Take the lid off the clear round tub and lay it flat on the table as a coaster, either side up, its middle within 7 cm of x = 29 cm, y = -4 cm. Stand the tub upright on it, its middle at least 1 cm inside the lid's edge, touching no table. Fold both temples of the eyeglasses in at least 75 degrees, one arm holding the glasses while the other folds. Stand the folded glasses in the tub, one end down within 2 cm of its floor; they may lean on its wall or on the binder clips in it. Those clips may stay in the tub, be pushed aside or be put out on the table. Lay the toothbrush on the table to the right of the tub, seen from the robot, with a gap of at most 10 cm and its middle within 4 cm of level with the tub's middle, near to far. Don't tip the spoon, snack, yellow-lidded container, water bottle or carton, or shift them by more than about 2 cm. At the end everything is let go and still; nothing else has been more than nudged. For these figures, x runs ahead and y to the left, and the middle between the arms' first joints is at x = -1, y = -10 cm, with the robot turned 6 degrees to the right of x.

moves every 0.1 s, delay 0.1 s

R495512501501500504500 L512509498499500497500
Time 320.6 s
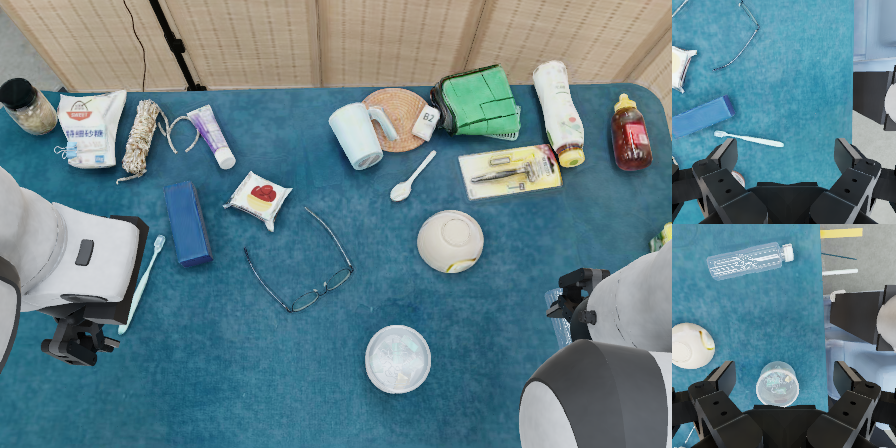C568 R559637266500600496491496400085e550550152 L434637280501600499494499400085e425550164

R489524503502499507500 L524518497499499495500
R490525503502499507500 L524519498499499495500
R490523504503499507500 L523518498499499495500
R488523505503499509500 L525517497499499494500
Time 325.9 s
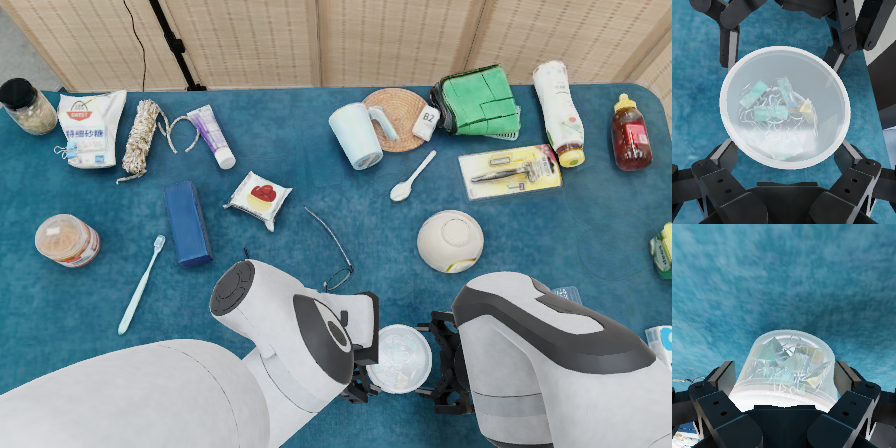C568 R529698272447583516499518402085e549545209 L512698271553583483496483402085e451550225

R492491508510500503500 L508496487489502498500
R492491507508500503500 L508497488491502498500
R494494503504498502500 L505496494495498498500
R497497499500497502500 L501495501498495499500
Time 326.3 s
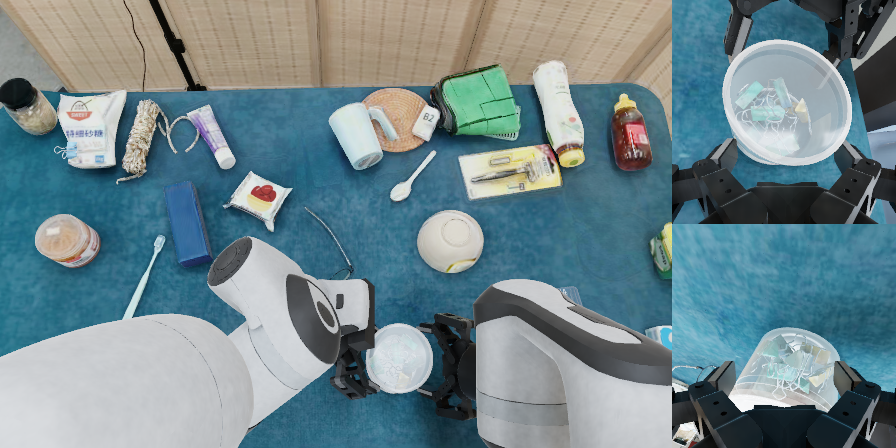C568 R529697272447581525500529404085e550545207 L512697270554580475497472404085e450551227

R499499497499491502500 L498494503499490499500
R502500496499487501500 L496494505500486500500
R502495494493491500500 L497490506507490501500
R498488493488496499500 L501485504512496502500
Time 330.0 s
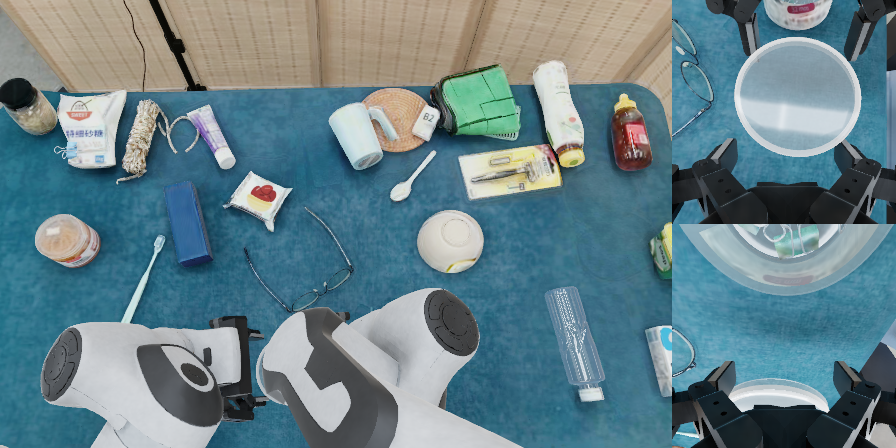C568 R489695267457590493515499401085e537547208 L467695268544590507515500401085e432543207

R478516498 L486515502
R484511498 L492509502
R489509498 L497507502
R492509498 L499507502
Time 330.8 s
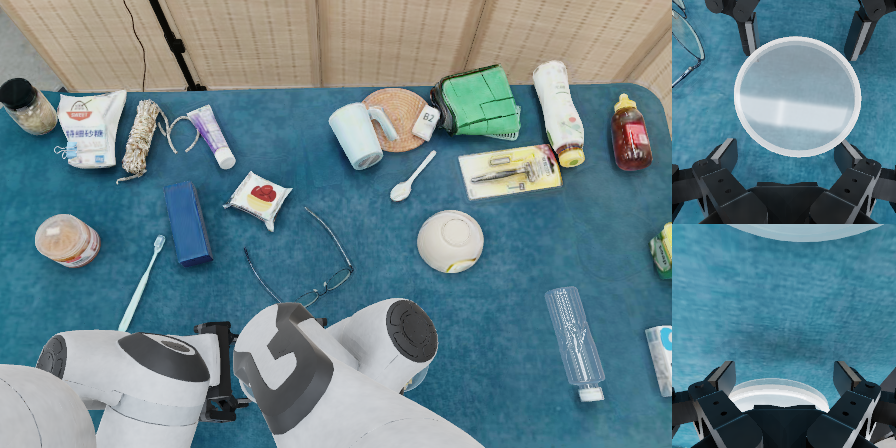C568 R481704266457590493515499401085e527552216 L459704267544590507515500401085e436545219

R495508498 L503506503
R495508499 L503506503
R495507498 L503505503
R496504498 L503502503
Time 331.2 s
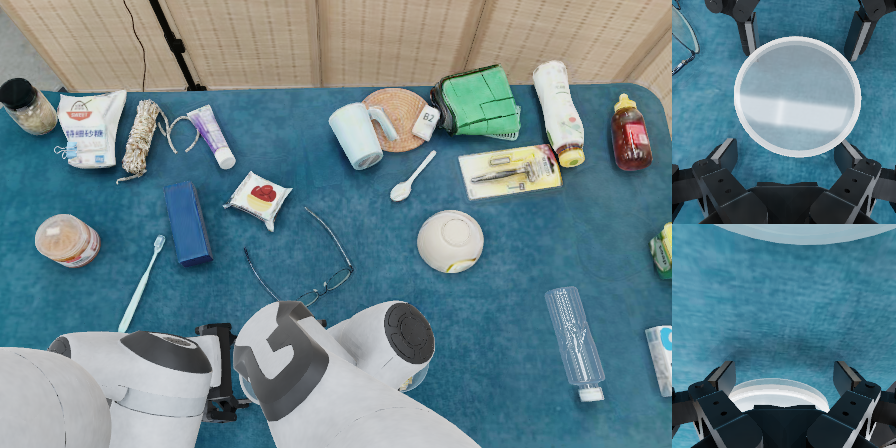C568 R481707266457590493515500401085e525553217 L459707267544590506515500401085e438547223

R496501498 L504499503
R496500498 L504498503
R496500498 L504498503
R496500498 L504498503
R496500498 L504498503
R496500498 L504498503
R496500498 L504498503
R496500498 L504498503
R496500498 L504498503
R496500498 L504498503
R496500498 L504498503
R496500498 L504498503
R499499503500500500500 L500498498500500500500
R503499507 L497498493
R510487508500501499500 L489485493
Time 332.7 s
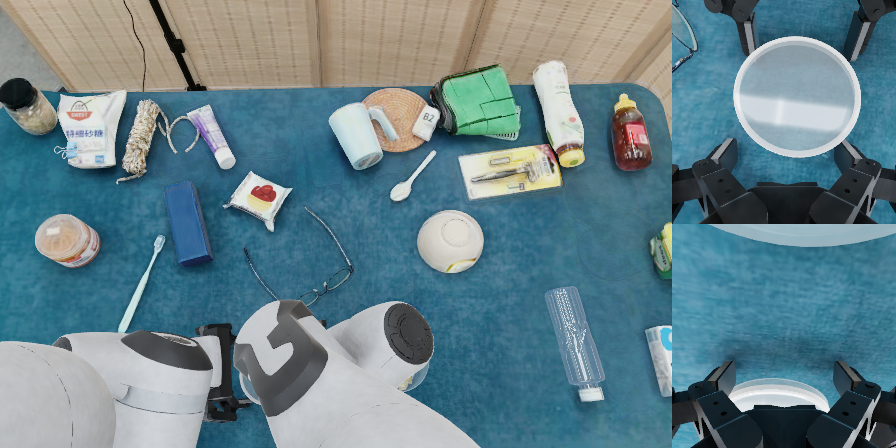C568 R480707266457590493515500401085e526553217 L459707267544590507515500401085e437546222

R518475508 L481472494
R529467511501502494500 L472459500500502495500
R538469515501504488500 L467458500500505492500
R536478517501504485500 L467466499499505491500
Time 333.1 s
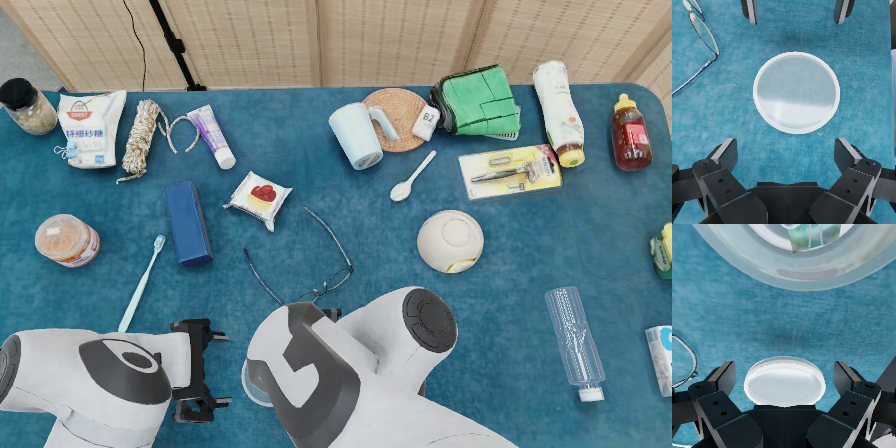C568 R489697270462592495512500401085e534548211 L451695268547588507513501401085e427543206

R529482515501504487500 L472470500499504492500
R527486514501504488500 L479475500499504493500
R529485515501503488500 L479475501499504494500
R527484514501503489500 L480476501499504494500
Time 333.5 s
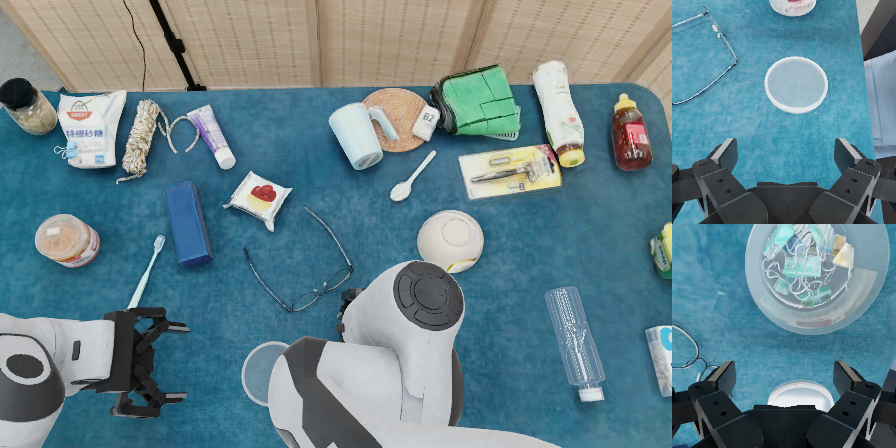C568 R501690276479598498507499400085e542545205 L439682269557582504508500400085e420543190

R524486513501503491500 L483479500499503494500
R518489510500503493500 L488485499500502496500
R514492509500502494500 L491489499500503497500
R511492509501501495500 L493490498500502497500
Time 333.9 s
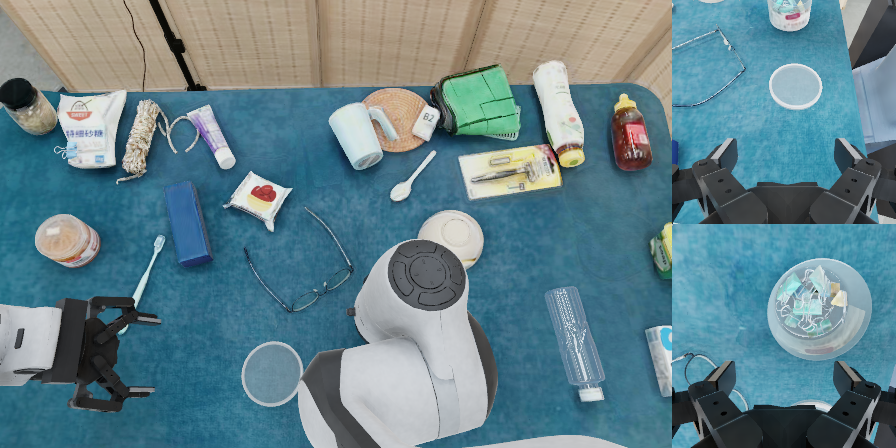C568 R510685280491600499503499400085e547544202 L432674270563578502504500400085e420543186

R510494507501501496500 L494491499499502497500
R509495505500501497500 L495494499
R508495506500501497500 L497496498500501498500
R507495506501501497500 L497496498
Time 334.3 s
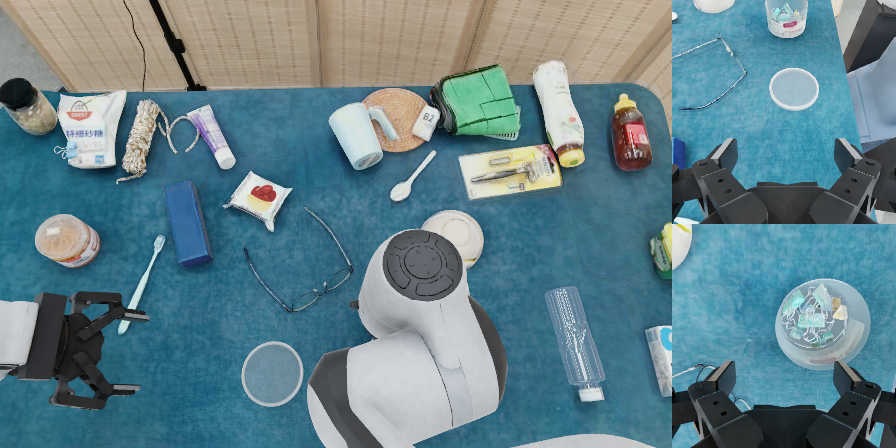C568 R513683281496600499502499400085e548544201 L429670271565576501502500400085e419544185

R507496506501501497500 L497496498500502498500e504499502
R507496505501501498500 L497494499e504499503
R506496505500501498500 L498496499499501498500
R503497504 L500500498
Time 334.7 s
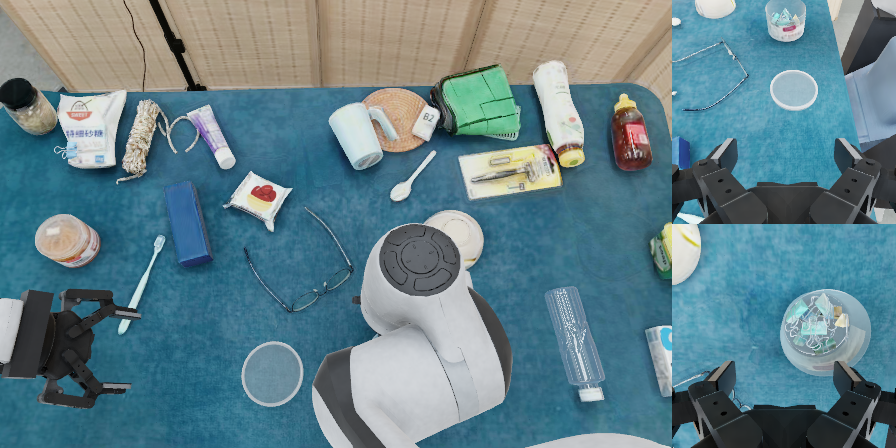C568 R515682283499600500501500400085e549543201 L427668271566575501501500400085e420543186

R501499503 L502502497
R501500503 L502501498
R501500503 L502501498
R501500503 L502501498
R501500503 L502501499
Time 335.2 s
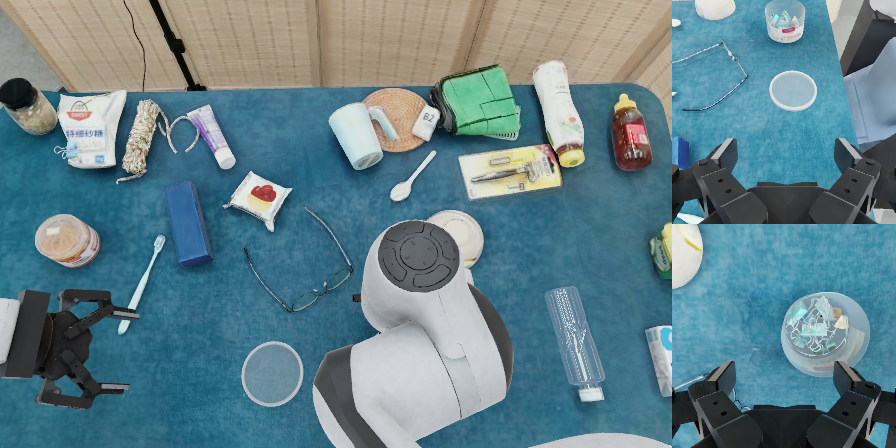C568 R516681283500600500501500400085e549543201 L427668271567574500501499400085e420543186

hold
hold
hold
hold
R506509499500500500460
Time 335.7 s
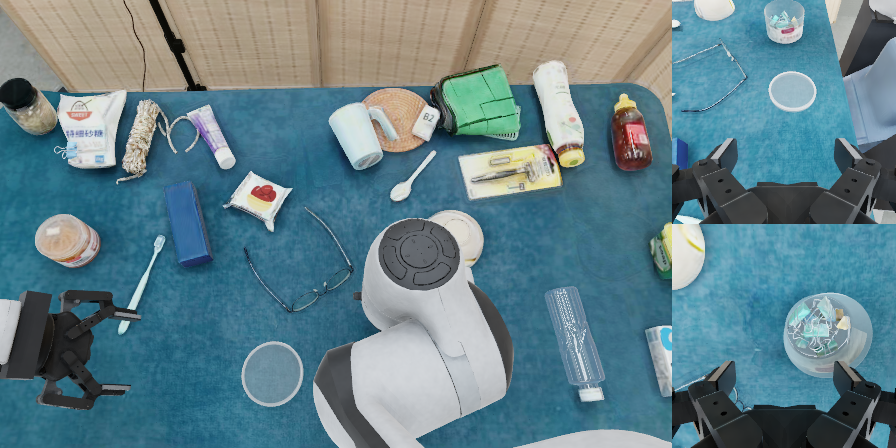C568 R516681283500600500501500400085e549544201 L428668270567574500501499400085e420543186

R511517498500500500460
R511518498500500500460
R505514499501500501460
R501510499500500501460
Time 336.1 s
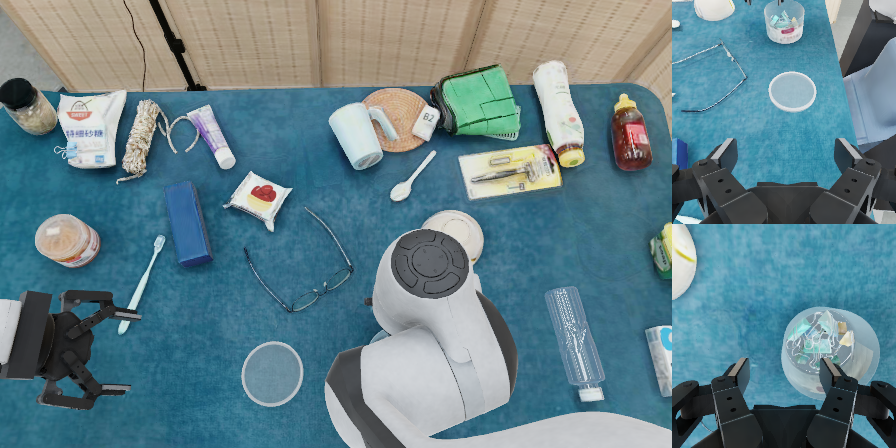C568 R520687283501600500500500400057e547544205 L428668270567574500501499400085e420543186

R502511498500500501470
R502507500500500500479
R500505500500500500489
R500506499
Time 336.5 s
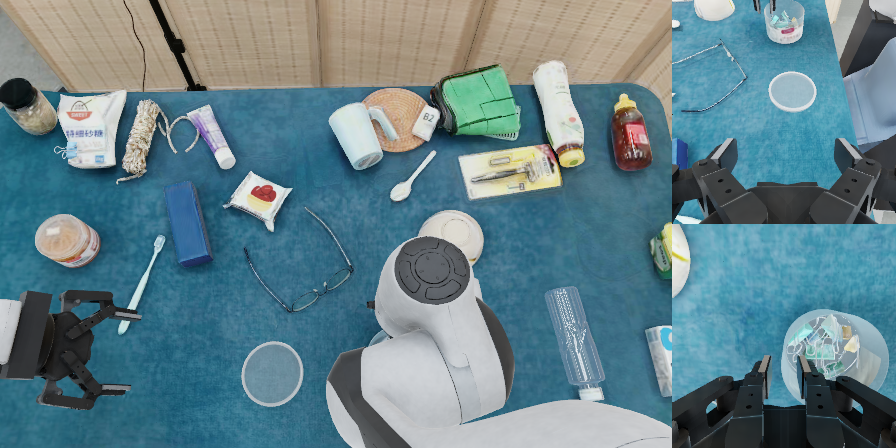C568 R520691283501600500500500400022e545545207 L428668270567574500501499400085e420543186

R500508500
R499508500
R498507500
R498504500
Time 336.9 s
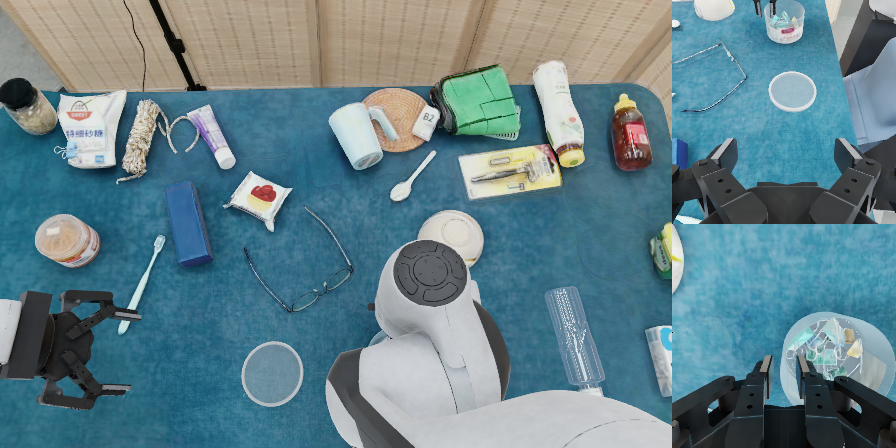C568 R521694283501600500500500400022e543546210 L428668270567574500501499400085e420543186

hold
hold
hold
hold
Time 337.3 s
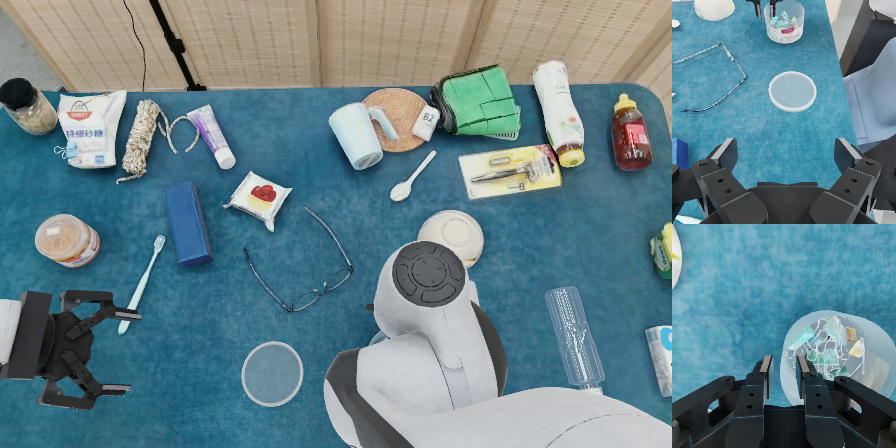C568 R520694283501600500500500400022e543546210 L428668270567574500501499400085e420543186

R500500500500500501478
R500500500500500501478
R501500500500500500482
R502501499500500499492
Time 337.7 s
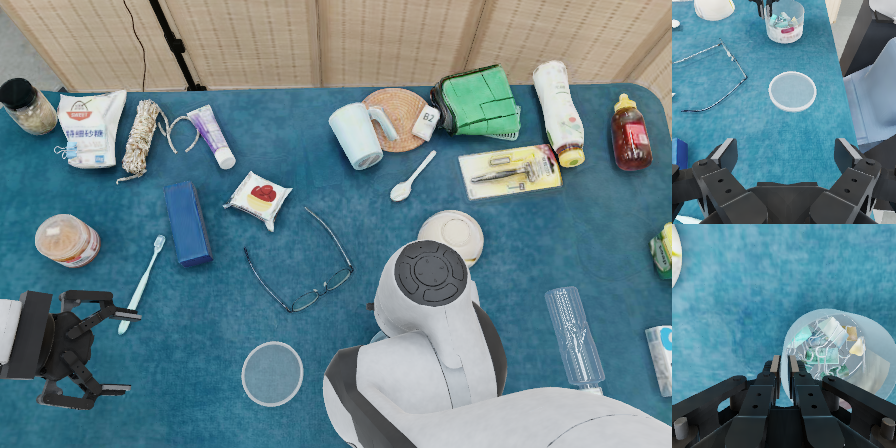C568 R520694283500600500500500400006e543546210 L428668270567574500501499400085e420543186

hold
hold
hold
hold
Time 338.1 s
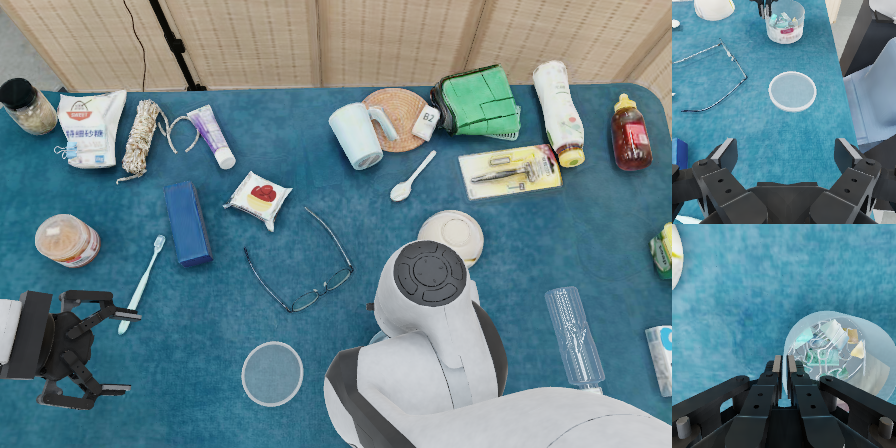C568 R520694283500600500500500400004e543546210 L428668270567574500501499400085e420543186

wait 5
R500489499
R500478499
R500468499
R500467500
R500483500
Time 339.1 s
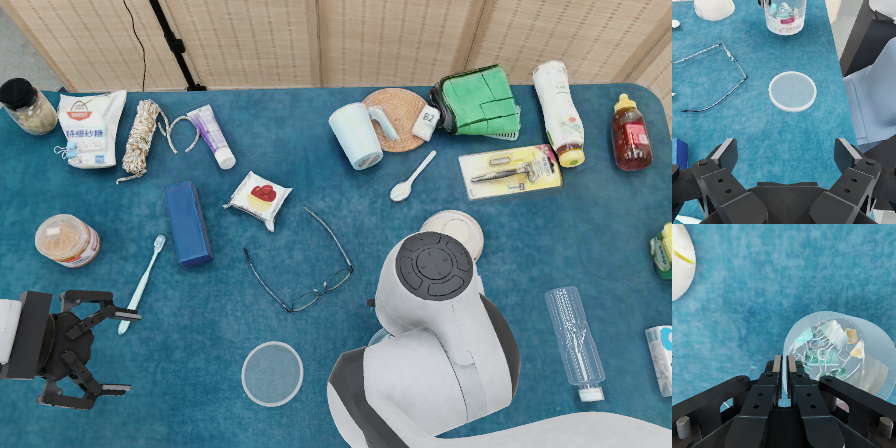C568 R520686283501600500500500400004e547544204 L428668270567574500501499400085e420543186

R499494500
R499500501
R498498502
R498497502
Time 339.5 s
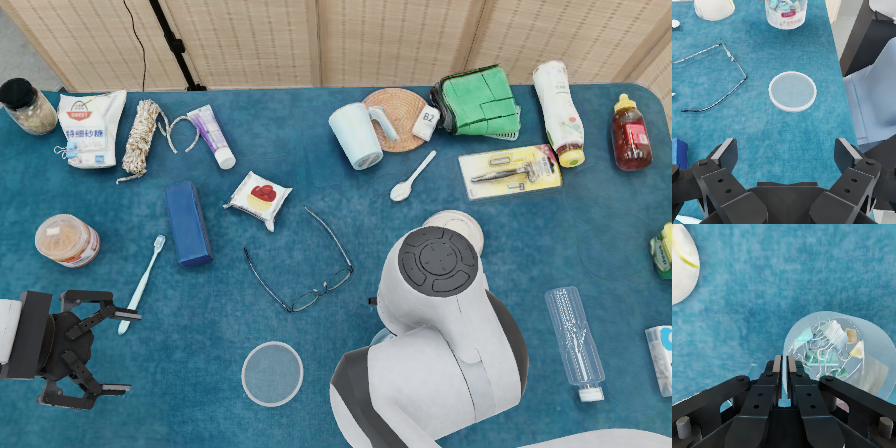C568 R521684282501600500500500400004e549544201 L428668270567574500501499400085e420543186

R499498501
R499498500
hold
hold
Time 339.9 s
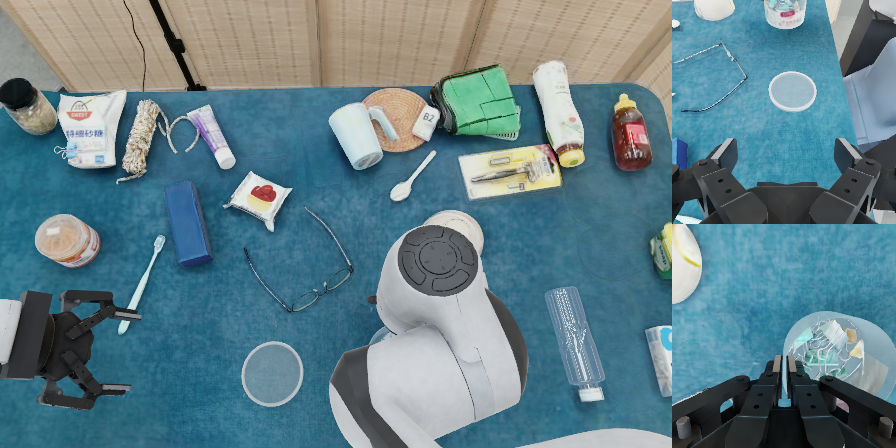C568 R520683283501600500500500400004e549543201 L428668270567574500501499400085e420543186

hold
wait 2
R488500498500494501496
R477501496500488501496
R466502495500485500496
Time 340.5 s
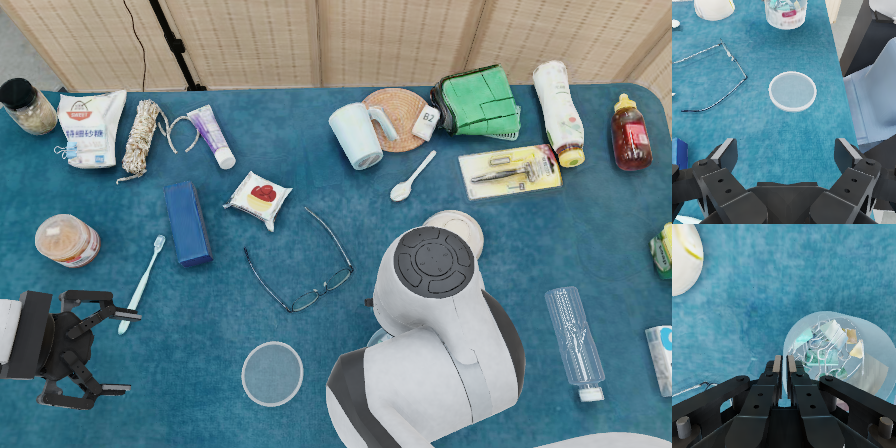C568 R517683282500600500506500400004e549543201 L428668270567574500501499400085e420543186

R466503497500484500496
R480503500500490500496
R480502499500490500496
R474502498500485500496
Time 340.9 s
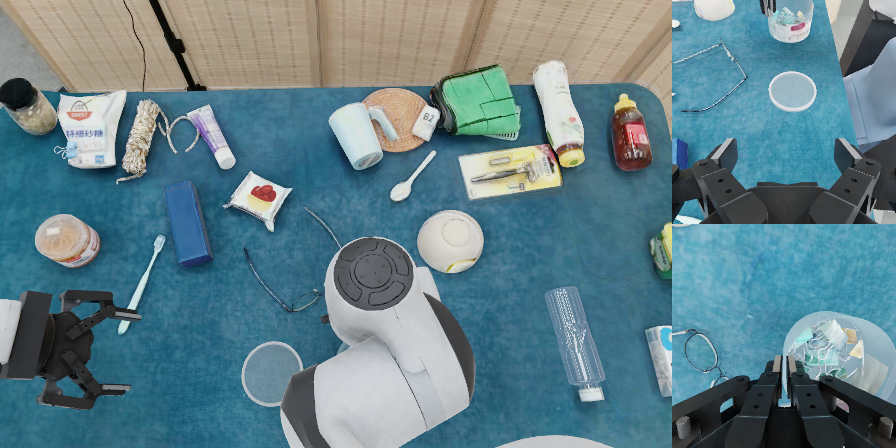C568 R506684280500600500526500403004e545544203 L428668270567574500501499400085e420543186

R476502498500490500496
R477502498500491500496
R477502498500486500496
R477501498500490500496
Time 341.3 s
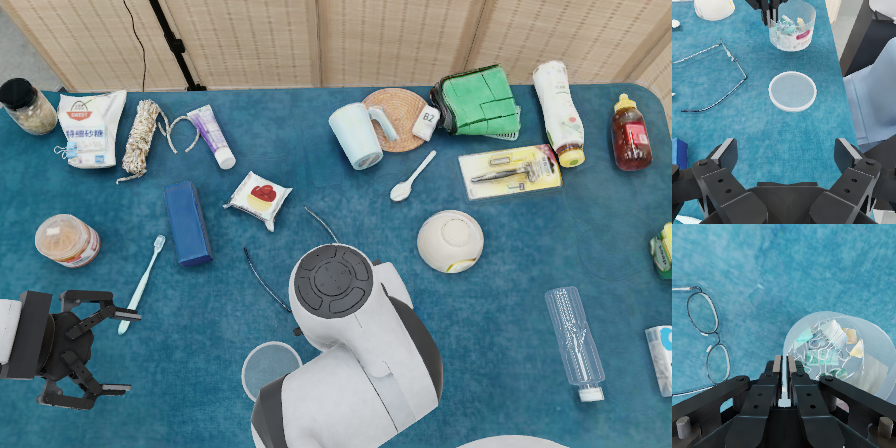C568 R496684278500600501543500410004e542545204 L428668270567574500501499400085e420543186

R476503497499490500496
R475502499500485500496
R478501498500490500496
R476503497499490500496
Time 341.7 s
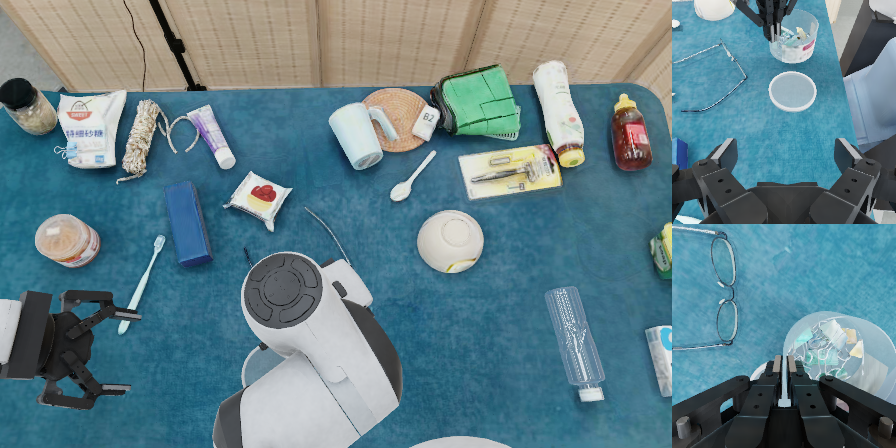C568 R485684277500600501559501419004e538546206 L428668270567574500501499400085e420543186

R476503498500486500496
R477502498500490500496
R476503496500490500496
R475502499500486500496
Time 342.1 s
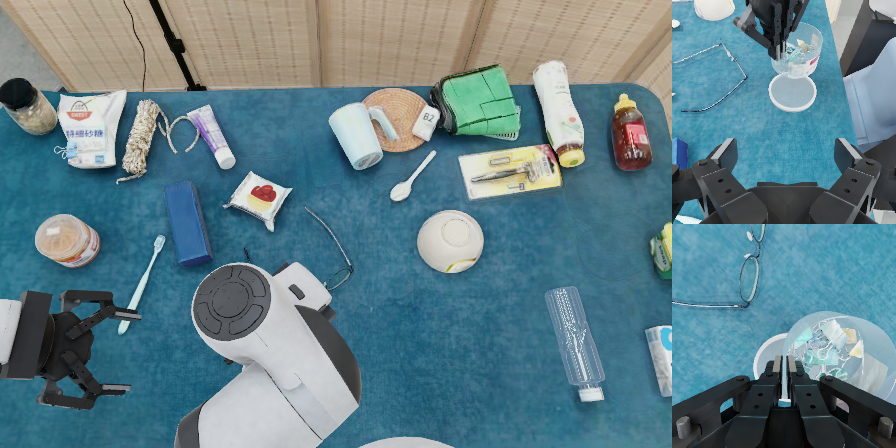C568 R475685275500600501571500430004e533547207 L428668270567574500501499400085e420543186

R477501499500490500496
R480503498499492499496
R485502500500490499496
R479501499500490500496
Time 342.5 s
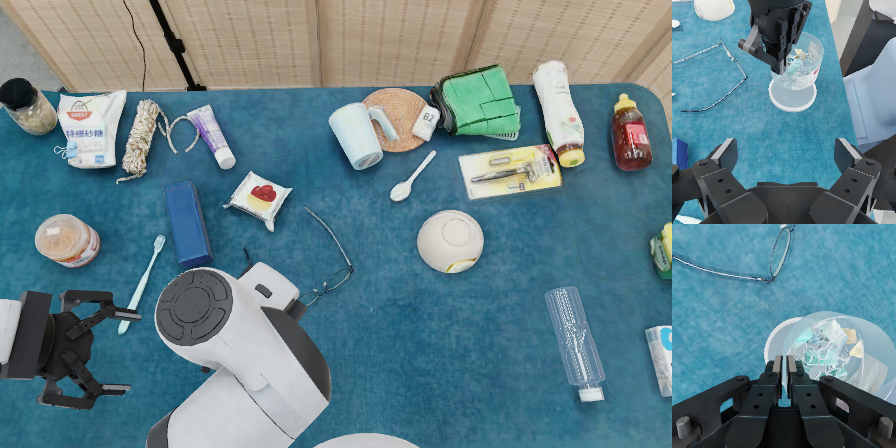C568 R466685273500600500581500442004e530549209 L428668270567574500501499400085e420543186

R486502499500494500496
R494506501500497500496
R496509501500497500496
R493510501500496500496
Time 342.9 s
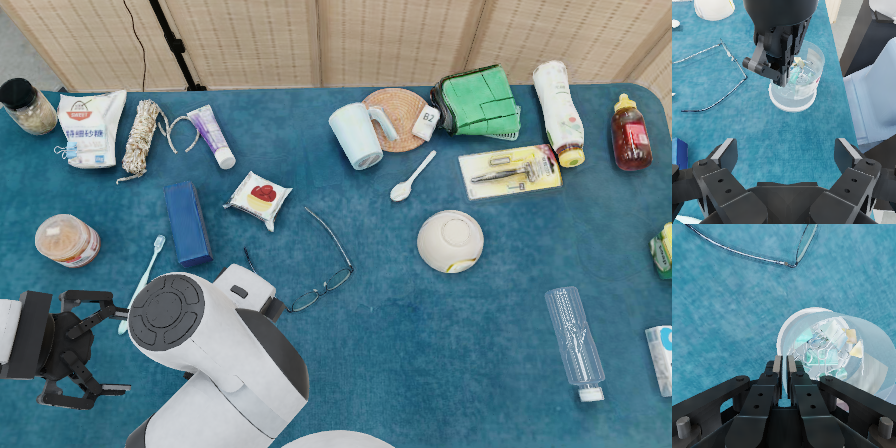C568 R461686273500600500586500449004e527550210 L428668270567574500501499400085e420543186

R494507501
R497505502
R499507501
R499509501
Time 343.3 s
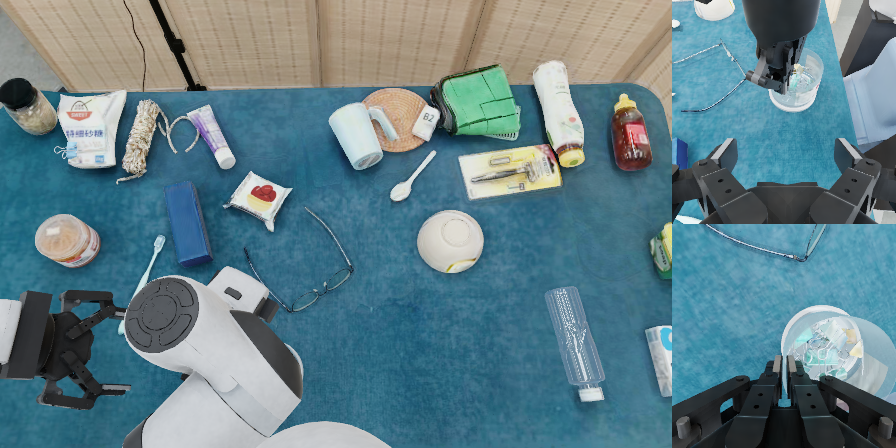C568 R460689272500600500587500451004e525551212 L428668270567574500501499400085e420543186

R499510501
R499506502
R500504502
R500503502
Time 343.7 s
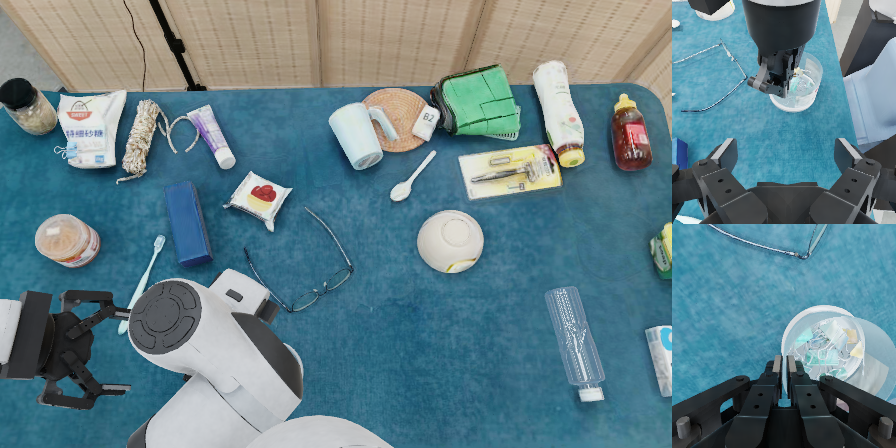C568 R459691272500600500587500451004e524552213 L428668270567574500501499400085e420543186

R500503501
R500503501
R500503501
R500503501
R500503501
R500502501
R500502501
R500502501
R500502501
R500502501
R500502501
R500502501
R500502501500500500520
R500502501500500500520
R500502501500500500517
R502502500499500500508
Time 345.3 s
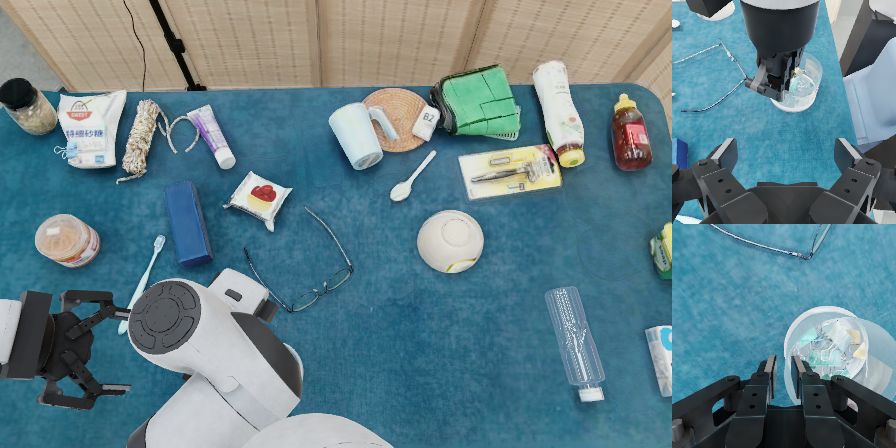C568 R459692273500600501587500451020e524552213 L428668270567574500501499400085e420543186

hold
hold
R499498499
hold
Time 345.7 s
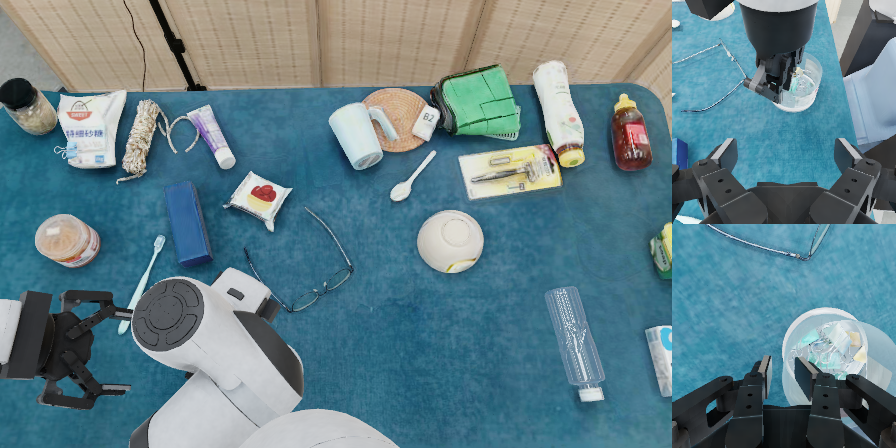C568 R459692273500600500587500451024e524552214 L428668270567574500501499400085e420543186

hold
hold
hold
R501484502501500499500
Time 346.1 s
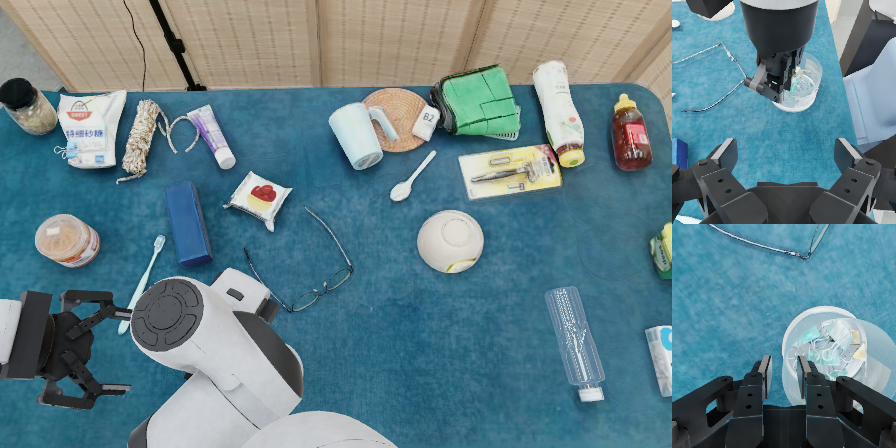C568 R459692273500600500587500451024e524552213 L428668270567574500501499400085e420543186

R502468503502501498500
R506465510504507492500
R510477515506511487500
R512495522507512485500
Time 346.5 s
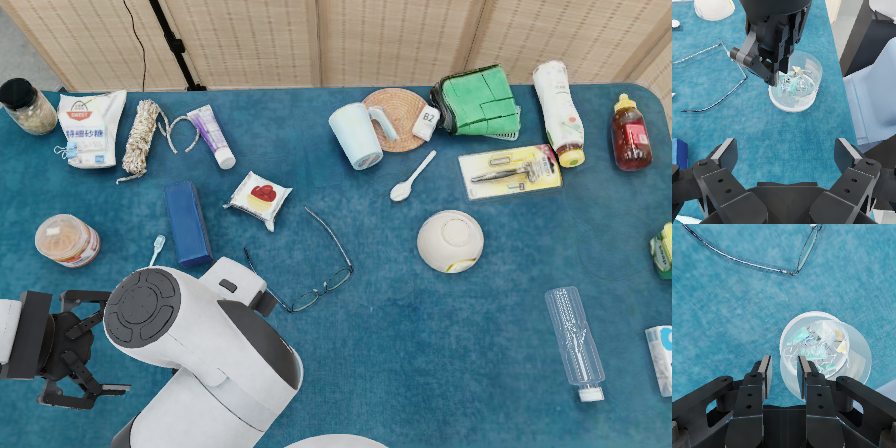C568 R462681275507600503584496446024e528549210 L428668270567574500501499400085e420543186

R511498524508512486500
R512497524508512486500
R511497522507511486500
R506500514504506491500
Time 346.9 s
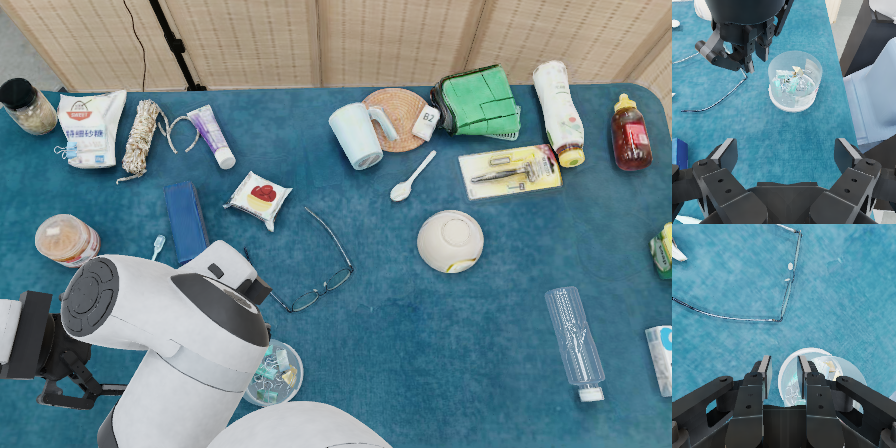C568 R467681284528595510571486431024e523552213 L428668270567574500501499400085e420543186

R504502513504506493500
R506501511505507493500
R506502513505507491500
R502501509503504494500
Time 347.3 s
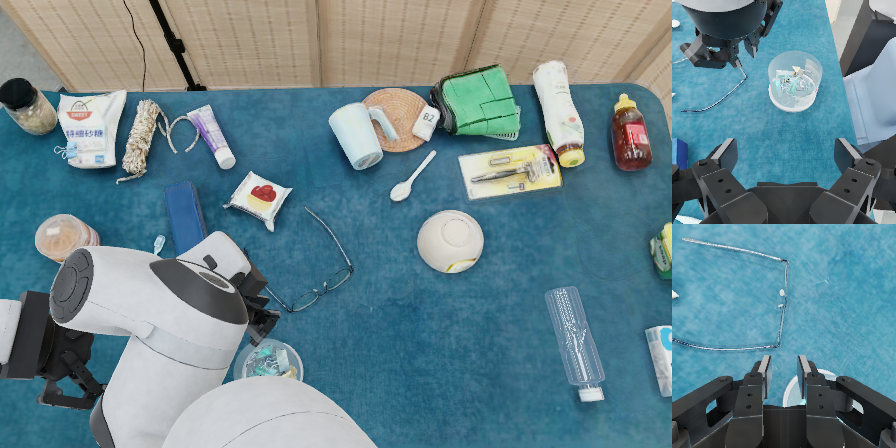C568 R471682289540591512562483424024e518556216 L428668270567574500501499400085e420543186

R502501507503503496500
R502500506503504496500
R502502506503504495500
R500503507503503496500
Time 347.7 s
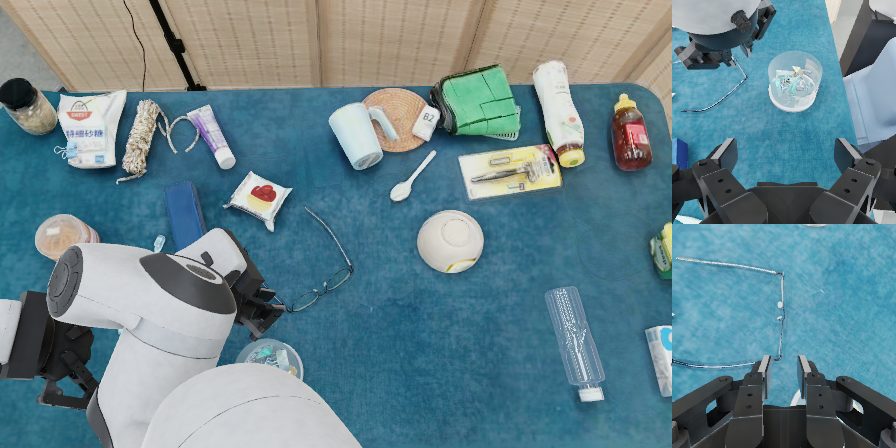C568 R472683292547588512557481420024e515558217 L428668270567574500501499400085e420543186

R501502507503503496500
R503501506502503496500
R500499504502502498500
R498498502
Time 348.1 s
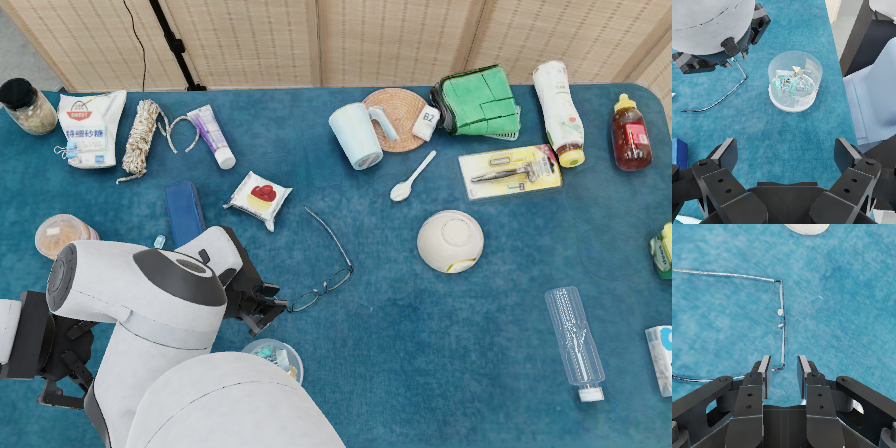C568 R473685294552585512552480417024e512561219 L428668270567574500501499400085e420543186

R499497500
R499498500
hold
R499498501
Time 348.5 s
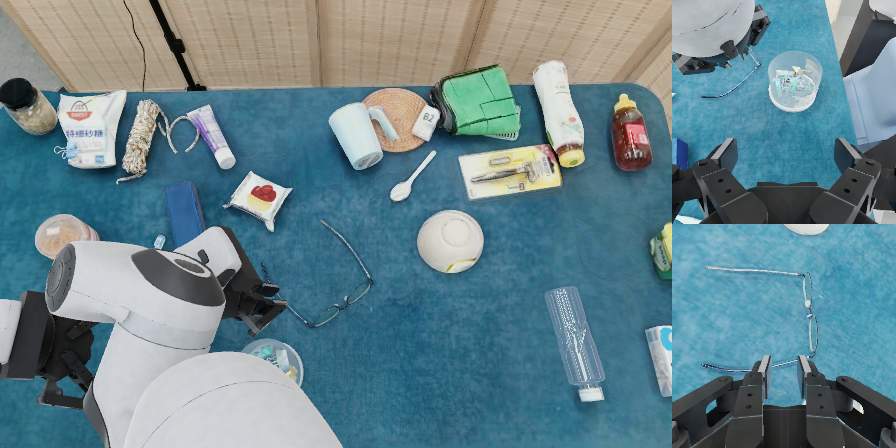C568 R473685294552585513552481417024e511561219 L428668270567574500501499400085e420543186

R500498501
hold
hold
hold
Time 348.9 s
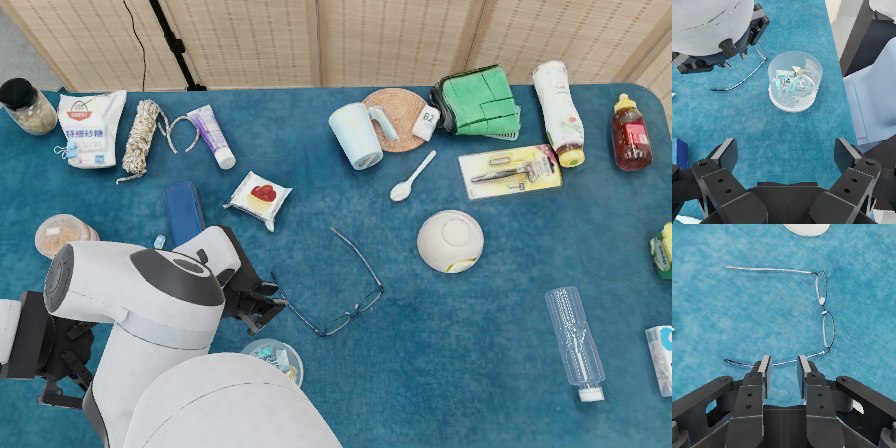C568 R473684294552585513552482417024e512561219 L428668270567574500501499400085e420543186

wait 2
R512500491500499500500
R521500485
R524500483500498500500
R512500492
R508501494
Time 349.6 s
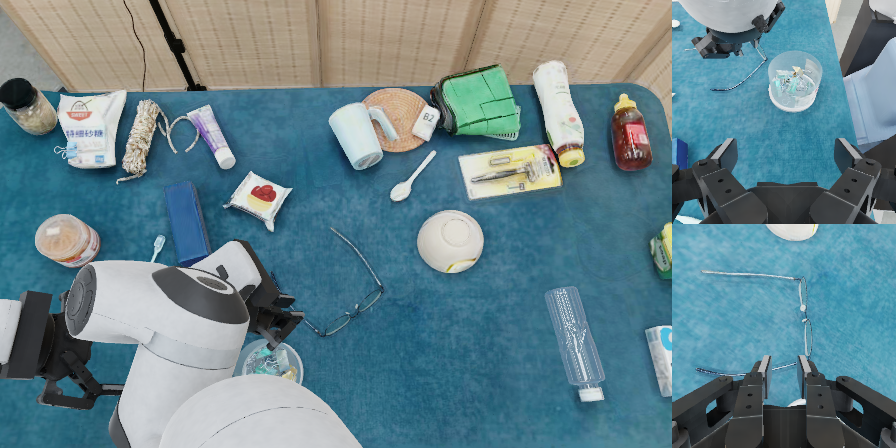C568 R480684289552584514553481418024e516557216 L428668270567574500501499400085e420543186

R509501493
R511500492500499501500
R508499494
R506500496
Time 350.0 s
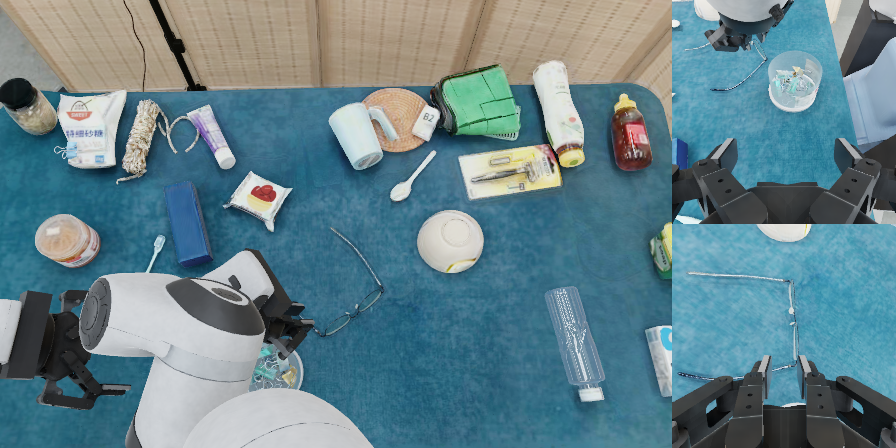C568 R484684286551584515554481418024e519555214 L428668270567574500501499400085e420543186

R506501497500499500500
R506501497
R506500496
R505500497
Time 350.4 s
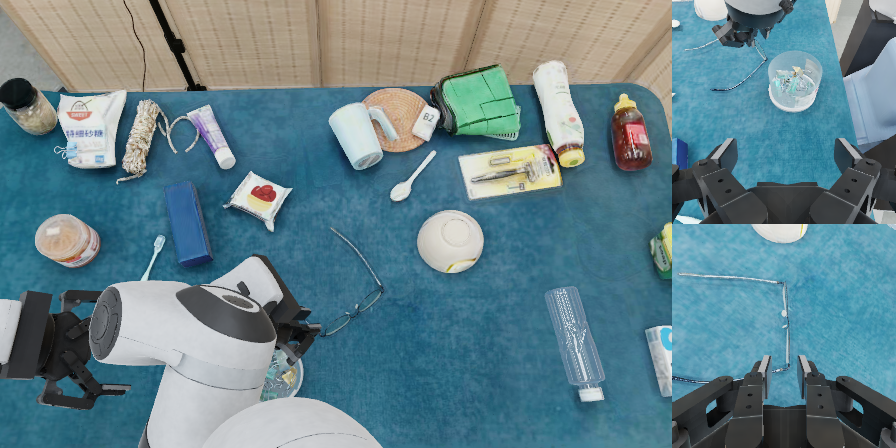C568 R487684284551584515555481419024e520553213 L428668270567574500501499400085e420543186

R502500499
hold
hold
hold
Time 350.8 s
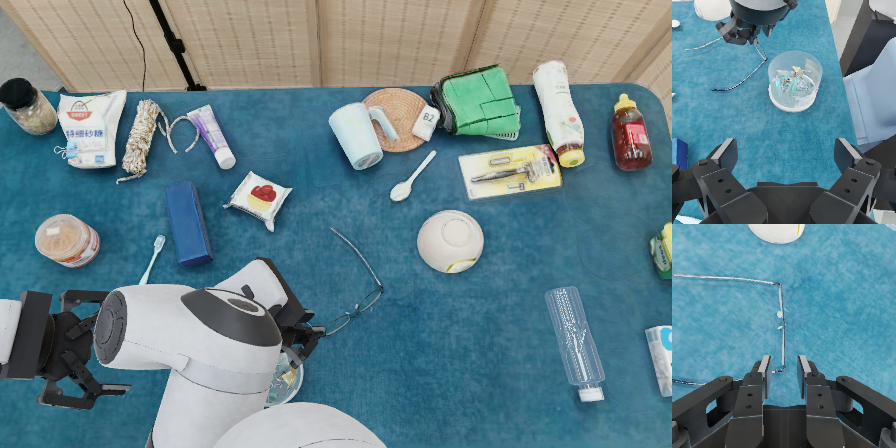C568 R487684283551585515555481419024e521553213 L428668270567574500501499400085e420543186

R507512504
R512521506
R513524506
R509517504
R506510503
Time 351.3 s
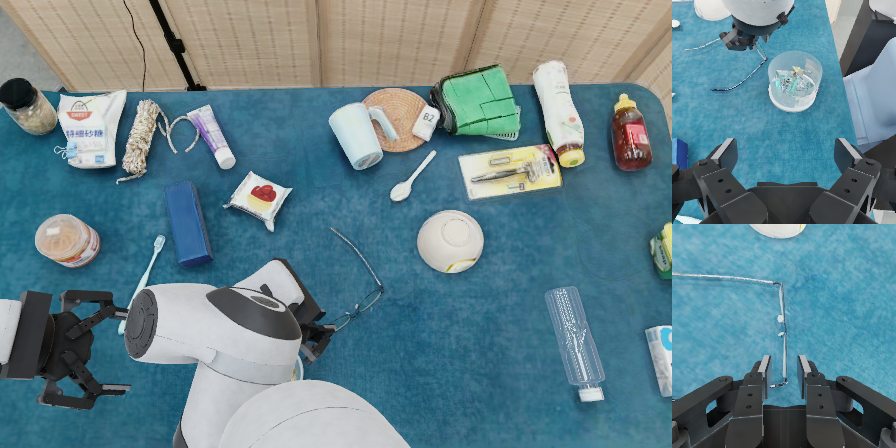C568 R492692285551585515555481419024e520555216 L428668270567574500501499400085e420543186

R507511502
R504509502
R502507501
R502505501
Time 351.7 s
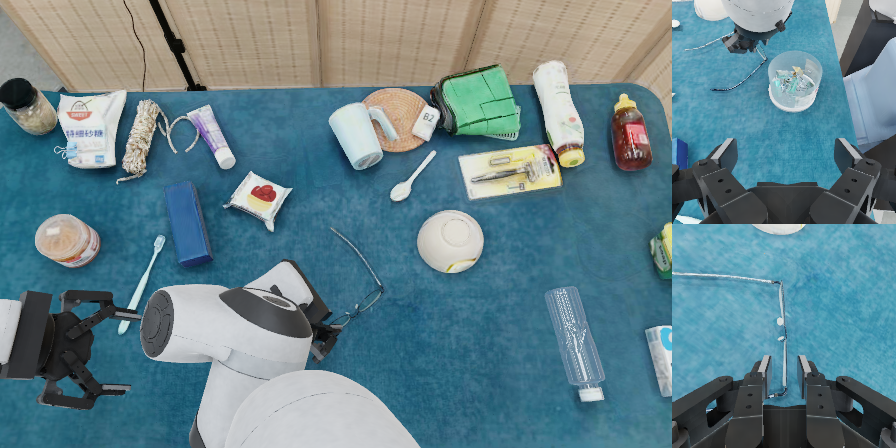C568 R494695286551585515555481419024e519556217 L428668270567574500501499400085e420543186

R504507502
R504508502
R504508502
R503507501
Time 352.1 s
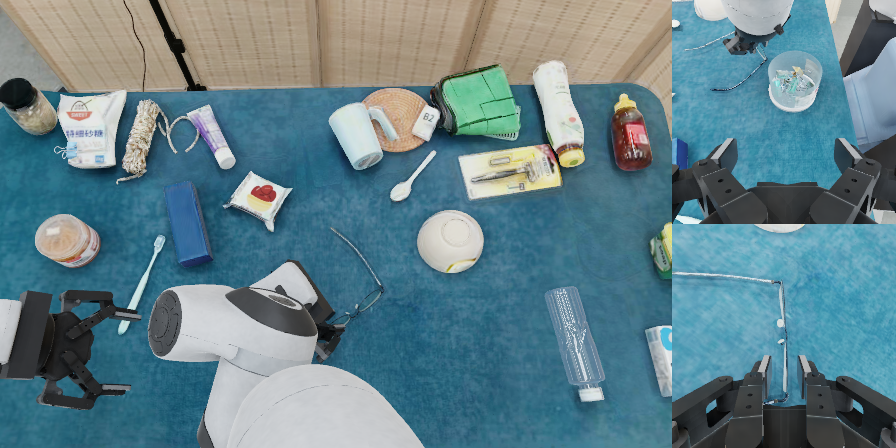C568 R496697287551585515555481419024e518557218 L428668270567574500501499400085e420543186

R502504501
hold
hold
hold
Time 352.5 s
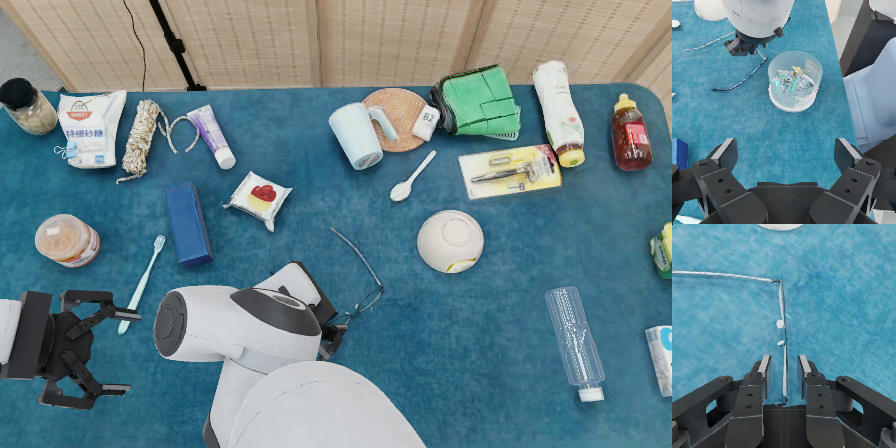C568 R496699287551585515555481419024e518557219 L428668270567574500501499400085e420543186

R500501500500500500476
R500501500500500500476
R500501500500500500480
R500501500500500500490
